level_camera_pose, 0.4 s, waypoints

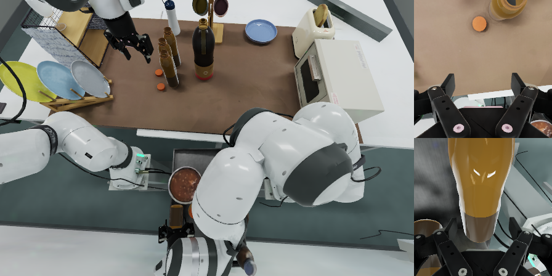R -143 768 -139, -26 85 46, -96 -27 -5, 80. L -256 441 460, 0 100 0, 98 0 -21, 76. Camera 702, 0 95 32, 100 0 0
R464692215474585546404473495080 L436610365500600500598500479076

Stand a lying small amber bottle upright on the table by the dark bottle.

R464699213474586544404472497080
